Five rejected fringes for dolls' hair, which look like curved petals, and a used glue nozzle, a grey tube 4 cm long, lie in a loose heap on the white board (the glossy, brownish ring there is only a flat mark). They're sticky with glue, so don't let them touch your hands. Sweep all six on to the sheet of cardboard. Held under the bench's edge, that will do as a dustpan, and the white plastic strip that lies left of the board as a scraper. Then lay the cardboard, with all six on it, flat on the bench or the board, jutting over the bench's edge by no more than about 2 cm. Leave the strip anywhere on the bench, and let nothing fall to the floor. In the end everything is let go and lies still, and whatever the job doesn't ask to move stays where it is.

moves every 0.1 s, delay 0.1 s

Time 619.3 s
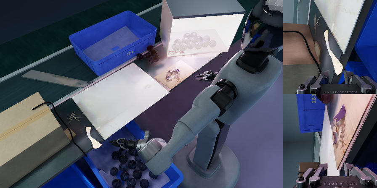C552 R606782509403521507522598501030e721690505 L451786376412540526540591492029e513679316

R503499497
hold
hold
hold
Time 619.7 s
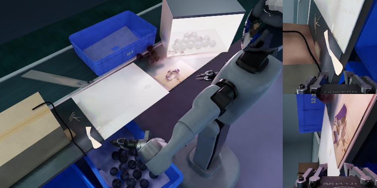C552 R607780508403522508523597501030e722687506 L451786376412540526540591492029e513679316

hold
hold
hold
hold
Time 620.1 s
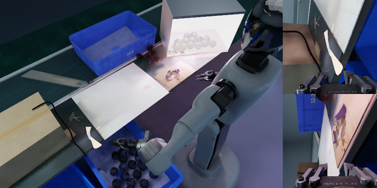C552 R607781508403523508523597501030e722687506 L451786376412540526540591492029e513679316

hold
hold
hold
hold
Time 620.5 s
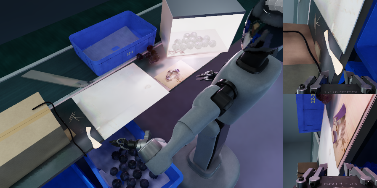C552 R607781507403523508523597501030e722687506 L451786376412540526540591492029e513679316

hold
hold
hold
hold
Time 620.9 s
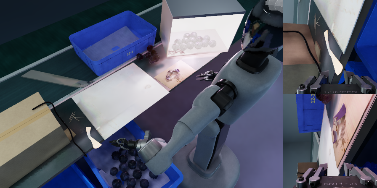C552 R607781507403523508523597501030e722687506 L451786376412540526540591492029e513679316

done
